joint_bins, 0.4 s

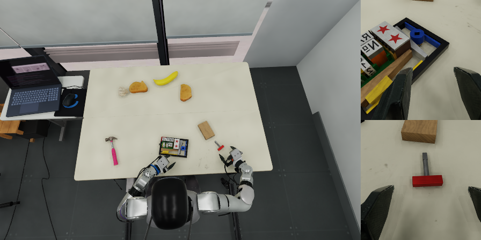R joints 4 -62 16 36 51 -20 47, 243 -318 42, 75 42 -51, 49 -87 0, 81. L joints 0 30 -31 -27 -10 30 -24, 214 6 59, 48 -74 -47, -84 -54 0, 44. Camera 68 -35 1104, 35 -2 -94, -7 -100 0

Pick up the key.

124 133 129 135 126 127 129 254 128 128 128 128 128 128 128 141
